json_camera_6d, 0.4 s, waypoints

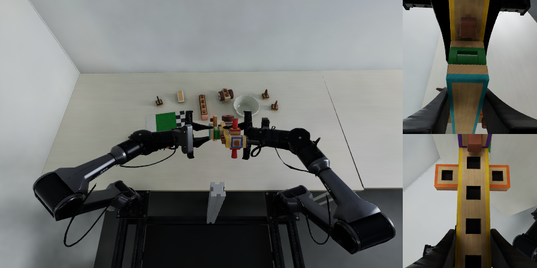R 92 -4 742, -83 -12 54, 1 97 23, 31. L 25 -5 748, 91 -11 40, 2 97 24, 31. Camera 934, 0 -48 -88
{"right": {"position": [0.092, -0.004, 0.742], "rotation": [0.556, -0.201, 0.806, 0.012, 0.972, 0.234], "gripper": 0.031}, "left": {"position": [0.025, -0.005, 0.748], "rotation": [0.418, 0.210, -0.884, 0.017, 0.971, 0.239], "gripper": 0.031}}

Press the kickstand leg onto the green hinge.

{"right": {"position": [0.093, -0.005, 0.743], "rotation": [0.571, -0.199, 0.796, 0.002, 0.970, 0.242], "gripper": 0.000}, "left": {"position": [0.023, -0.006, 0.750], "rotation": [0.425, 0.209, -0.881, 0.024, 0.970, 0.242], "gripper": 0.050}}
